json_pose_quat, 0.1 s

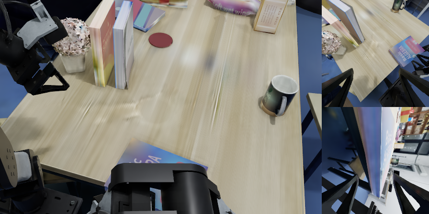R 51 -2 23, 88 -19 -42, 42 -8 91, 78. L 190 252 245, 49 -42 -76, -64 -77 1, 98. Camera -230 -61 696, 66 12 -75, 26 -96 8
{"right": {"position": [0.051, -0.002, 0.023], "rotation": [0.420, 0.656, 0.531, 0.335], "gripper": 0.078}, "left": {"position": [0.190, 0.252, 0.245], "rotation": [0.122, 0.883, -0.320, 0.322], "gripper": 0.098}}

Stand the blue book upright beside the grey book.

{"right": {"position": [0.061, -0.026, 0.017], "rotation": [0.420, 0.652, 0.535, 0.337]}}
